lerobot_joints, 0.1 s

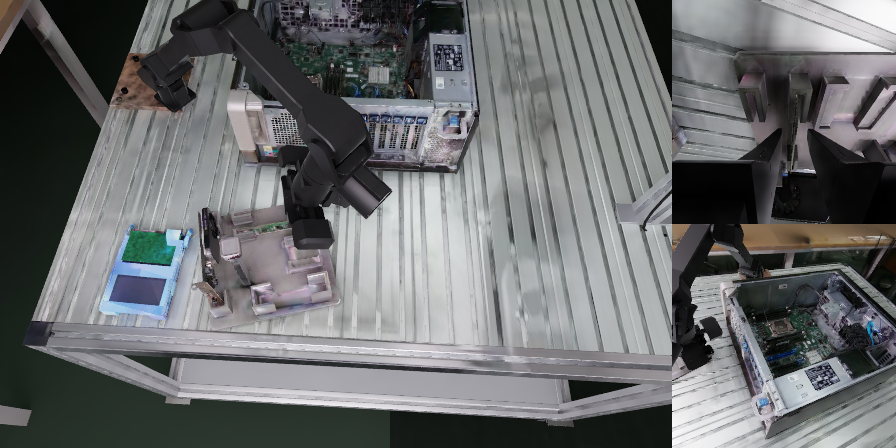R joints 0 135 113 -83 19 -51, 398 -53 45, -24 -32 -92, 81 -59 -1, 23. Camera 710 -277 749, -31 34 -89, 74 67 0
{"j1.pos": 0.4, "j2.pos": 135.4, "j3.pos": 113.2, "j4.pos": -82.7, "j5.pos": 18.8, "j6.pos": -51.1, "grip.pos": 27}

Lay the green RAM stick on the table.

{"j1.pos": 0.3, "j2.pos": 134.9, "j3.pos": 111.5, "j4.pos": -81.0, "j5.pos": 19.2, "j6.pos": -51.4, "grip.pos": 27}
